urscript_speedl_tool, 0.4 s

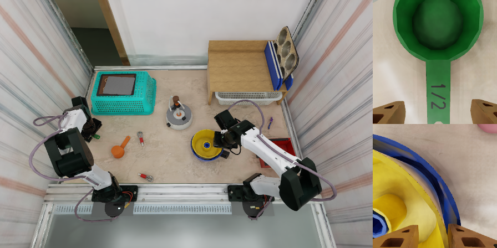R 146 871 374, -17 96 21, 98 18 -5, 20. L -475 902 444, -23 97 10, 40 0 92, 49. Camera 960, -1 88 48, 100 1 0

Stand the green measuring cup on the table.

speedl(in_tool([-0.003, 0.004, 0.001, -0.04, -0.02, 0.00]), a=5) # right
rq_move(199) # right
speedl(in_tool([0.000, -0.001, 0.024, 0.00, 0.00, 0.00]), a=5) # left
rq_move(122) # left
